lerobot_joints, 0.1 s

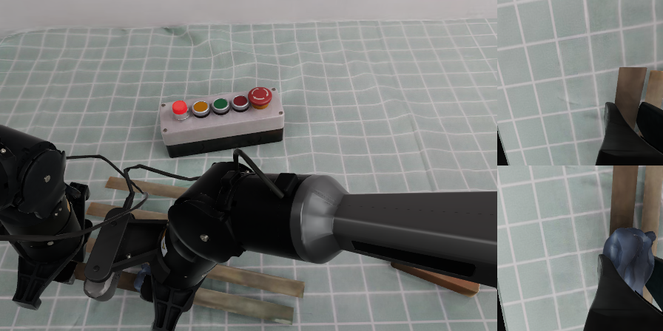R joints 60 116 -83 9 39 -24, 212 144 53, 7 41 -91, 98 -20 -2, 31. L joints -15 84 -45 12 55 -99, 235 261 58, 2 17 -99, 98 -18 -2, 21. Camera 30 31 517, 60 2 -80, -2 -100 -3
{"right_j1.pos": 59.8, "right_j2.pos": 115.8, "right_j3.pos": -82.9, "right_j4.pos": 9.0, "right_j5.pos": 38.7, "right_j6.pos": -23.8, "right_grip.pos": 31, "left_j1.pos": -15.0, "left_j2.pos": 84.4, "left_j3.pos": -44.8, "left_j4.pos": 11.6, "left_j5.pos": 54.6, "left_j6.pos": -98.8, "left_grip.pos": 21}

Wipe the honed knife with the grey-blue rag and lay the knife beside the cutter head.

{"right_j1.pos": 60.0, "right_j2.pos": 116.1, "right_j3.pos": -82.5, "right_j4.pos": 8.8, "right_j5.pos": 37.5, "right_j6.pos": -24.1, "right_grip.pos": 25, "left_j1.pos": -15.0, "left_j2.pos": 84.4, "left_j3.pos": -44.8, "left_j4.pos": 11.6, "left_j5.pos": 54.6, "left_j6.pos": -98.8, "left_grip.pos": 0}
